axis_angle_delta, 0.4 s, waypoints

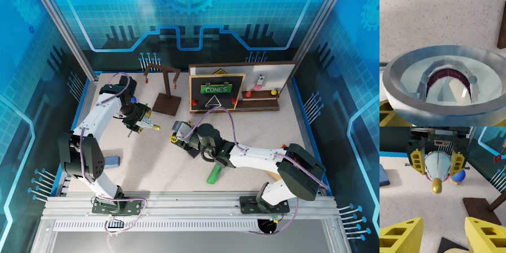R 251 59 203, 52 80 -28, 84 -44 31, 40. L 322 200 162, 9 -28 -96, 87 -44 21, 60. Camera -158 -4 961, 50 0 -87, -1 -100 -1

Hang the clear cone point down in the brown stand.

right position: 1.3 1.1 0.8; rotation: 0.60 -0.77 -0.22 1.7; gripper: 4.0
left position: 0.1 -1.6 2.4; rotation: -0.68 -0.67 -0.30 6.5; gripper: 5.3
